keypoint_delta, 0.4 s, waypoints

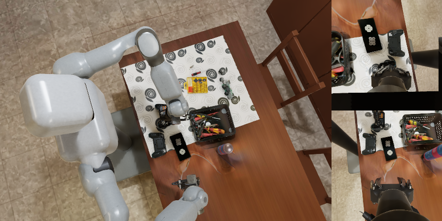R 116 1333 -78, -4 98 20, 98 0 18, 70. L -10 1398 236, -23 96 -15, -96 -25 -13, 8. Camera 1454, 0 98 22, 100 0 0

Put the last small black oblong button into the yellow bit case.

R500500500496500499505500501 L551497574539507486524501501
